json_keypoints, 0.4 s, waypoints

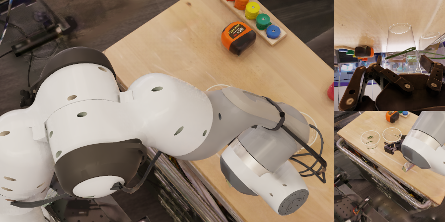R 513 -8 73, 24 83 -50, -96 28 0, 87. Camera 73 -373 1231, 26 34 -90, 80 -61 0
{"arm": {"points": [483.9, -108.2, 132.9, 564.4, -23.6, 72.5, 461.3, 6.6, 73.0]}}

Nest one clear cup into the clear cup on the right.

{"arm": {"points": [483.6, -108.0, 134.8, 563.6, -23.2, 74.1, 460.4, 6.7, 74.9]}}
